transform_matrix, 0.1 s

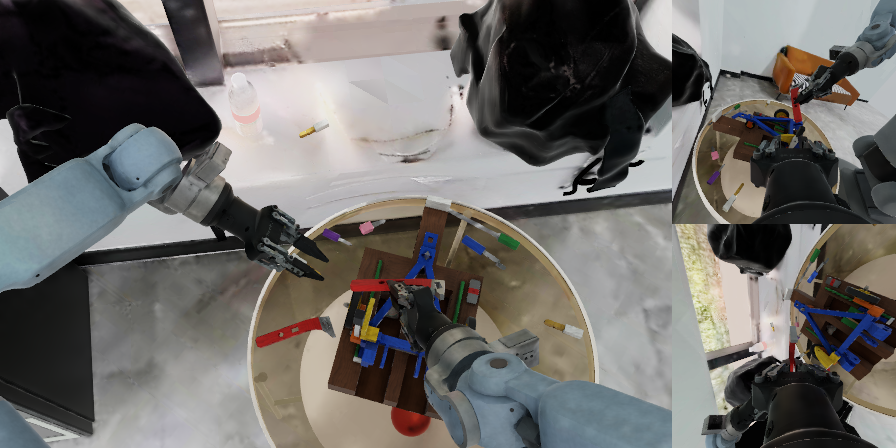R 444 62 303, 49 56 -67, -57 -37 -73, 10. L 439 172 281, 0 -87 -50, -92 -19 34, 35. Camera 129 17 1232, 37 15 -92, 39 -92 0
right matrix: 0.659 -0.573 0.487 0.444 -0.739 -0.373 0.561 0.062 -0.140 -0.730 -0.669 0.303; gripper: 0.010
left matrix: 0.388 -0.922 0.000 0.439 -0.458 -0.192 -0.868 0.172 0.800 0.337 -0.497 0.281; gripper: 0.035

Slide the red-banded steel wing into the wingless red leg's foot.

right matrix: 0.690 -0.527 0.496 0.454 -0.717 -0.404 0.568 0.055 -0.099 -0.747 -0.657 0.292; gripper: 0.000
left matrix: 0.438 -0.898 -0.031 0.442 -0.443 -0.185 -0.877 0.170 0.782 0.398 -0.479 0.281
